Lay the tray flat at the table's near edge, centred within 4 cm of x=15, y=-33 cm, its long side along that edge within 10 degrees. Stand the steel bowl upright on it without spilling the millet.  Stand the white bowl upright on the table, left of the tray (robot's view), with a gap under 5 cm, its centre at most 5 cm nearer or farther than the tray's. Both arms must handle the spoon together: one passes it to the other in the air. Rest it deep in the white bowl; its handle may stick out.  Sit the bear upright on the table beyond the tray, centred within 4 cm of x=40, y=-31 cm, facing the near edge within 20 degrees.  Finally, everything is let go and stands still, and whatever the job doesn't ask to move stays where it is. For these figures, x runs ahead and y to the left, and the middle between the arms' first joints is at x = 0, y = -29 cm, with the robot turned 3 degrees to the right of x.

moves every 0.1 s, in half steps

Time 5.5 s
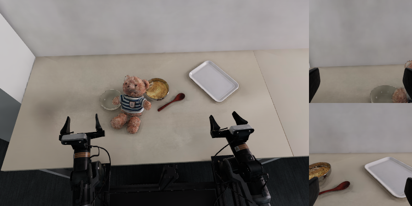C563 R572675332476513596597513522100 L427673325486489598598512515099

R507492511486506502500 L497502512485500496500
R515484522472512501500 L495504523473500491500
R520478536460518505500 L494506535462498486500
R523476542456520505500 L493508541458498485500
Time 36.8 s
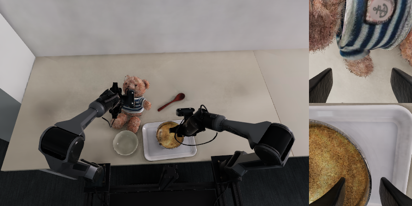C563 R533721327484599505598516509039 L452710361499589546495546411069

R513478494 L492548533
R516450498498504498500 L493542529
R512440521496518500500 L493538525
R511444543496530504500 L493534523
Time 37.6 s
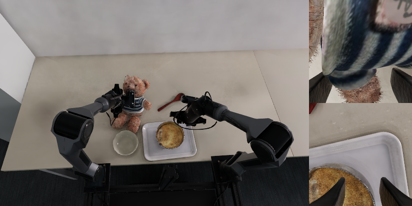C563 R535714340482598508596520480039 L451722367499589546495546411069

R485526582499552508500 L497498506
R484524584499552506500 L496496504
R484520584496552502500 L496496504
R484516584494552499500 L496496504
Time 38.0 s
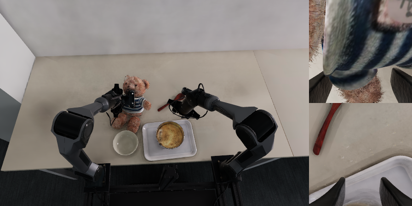C563 R532719353481597512585522453039 L451722368499589546495546411069

R486512584491550491500 L498496504
R489508580488546485500 L498498504
R492508573482544482500
R495508565480540480500
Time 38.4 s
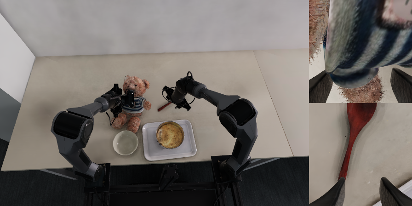C563 R528720366488599510571516431039 L450722368499588547496547412069

R503506540484528484500
R507514529486522485500
R507520525488520487500
R509520523489516489500
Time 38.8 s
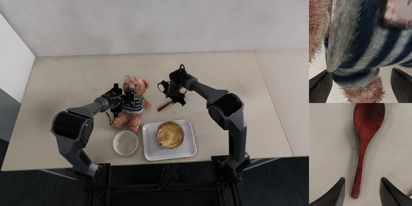C563 R527723372495600505563507422039 L451722368499588547496547412069

R512522515491512491500
R513520509493508493500
R513520507495506493500
R513516505497506494500
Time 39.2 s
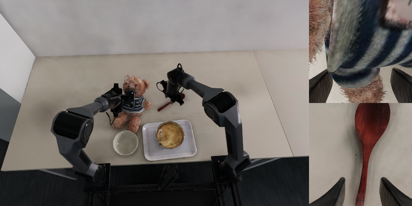C563 R526727374497600502560503420039 L451722368499588547496547412069

R512514503497504494500
R512514503497504494500
R513514505
R513512505
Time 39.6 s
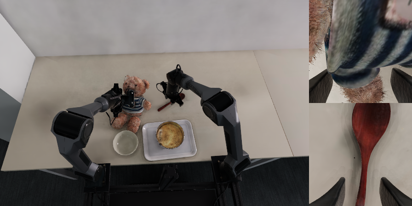C563 R527730373498600500559501419039 L451722368499588547496547412069

R511508505
R513502505
R511500505
R511498505
R511498505
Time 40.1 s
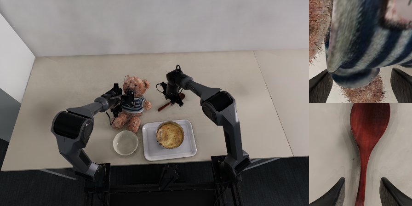C563 R527730373499600500559501419039 L451722368499588547496547412069

R511498505
R510498503
R506498501
hold
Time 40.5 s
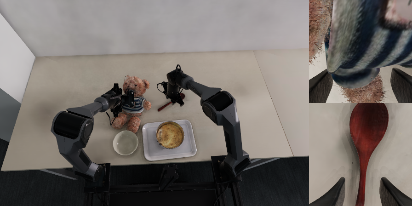C563 R528730374500600500558500419039 L451722368499588547496547412069

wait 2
R502504500
R504510500
R504514500500502500500
R504518498
R504522498
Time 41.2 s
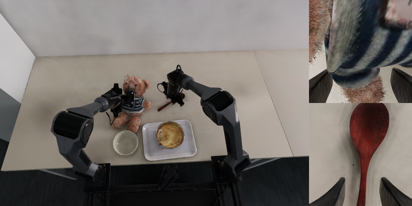C563 R528731374499600501557501418039 L451722368499588547496547412069

R506524497
R505526495
R504526496
R502524496
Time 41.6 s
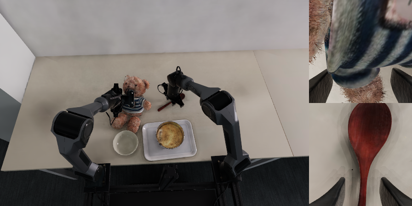C563 R529734374499600501557501418039 L451722368499588547496547412069

R502524496
R504524496
R503524494
R503524494
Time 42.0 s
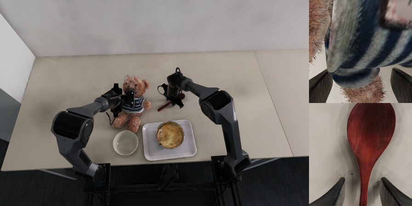C563 R529736374499600501557501418039 L451722368499588547496547412069

R501524494
R502524496
R502520496
R500500500500500500500
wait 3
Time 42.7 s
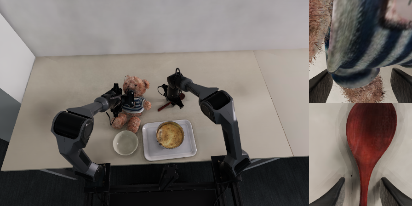C563 R529737374499600501557501418039 L451722368499588547496547412069

R500502500500500500461 L500500500500500500460
R500502500500500500461 L500500498500500500460
R500502500500500500476 L500500500500500500460
R500502498500500500491 L500500500500502500460
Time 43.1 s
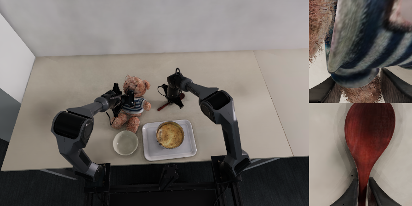C563 R529737374499600501557502418010 L451722368499588547497547412042

R500502498500500500491 L500500498500502500460
R500502498500500500491 L500500498500502500460
L500500498500502500460
hold
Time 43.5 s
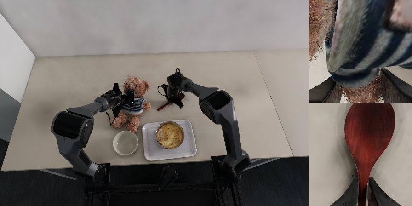C563 R529737375499600502557502418010 L451722368499588547496547412041

hold
hold
hold
R501474494
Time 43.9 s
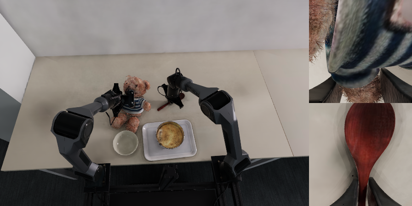C563 R529737375499600502557502418010 L451722368500588547496547412040

R501448492498502502491
R501430476499506508491 L501476510500498500490
R500418462498512514491 L504454520
R496428444497520523491 L516440534500488500490
